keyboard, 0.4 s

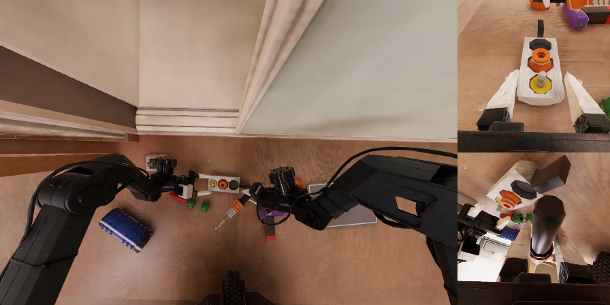R 68 509 -178, -61 78 -15, 57 29 -77, 25. L -80 546 -147, 96 26 -9, -10 0 -100, 52. Camera 605, 0 100 -3, 100 0 0

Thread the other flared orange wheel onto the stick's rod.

R> x25 L> d7 f3
